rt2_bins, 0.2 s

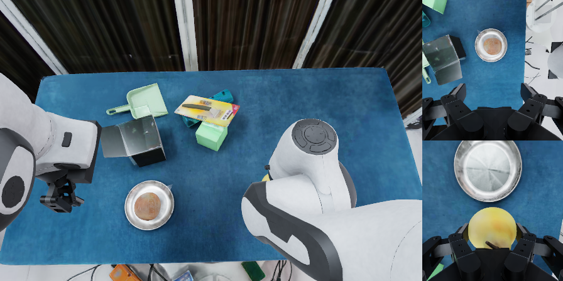R 359 -168 91, 0 0 -100, -100 -3 0, 68. L 327 242 299, -1 -1 -100, -100 3 1, 85. Camera 175 -14 851, 38 2 -92, 0 -100 -2

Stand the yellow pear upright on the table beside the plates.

0 124 145 128 128 128 128 169 128 128 128 128 128 128 0
